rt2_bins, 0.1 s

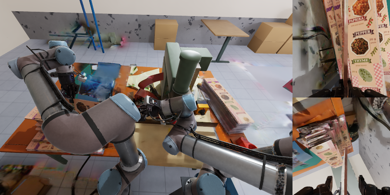R 289 154 383, 5 91 -42, -92 21 34, 51. L 375 521 373, -37 0 -93, 90 -23 -36, 8. Camera -87 72 920, 68 1 -73, 4 -100 2

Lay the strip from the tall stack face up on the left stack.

0 128 128 128 128 128 128 105 128 128 128 133 128 140 255
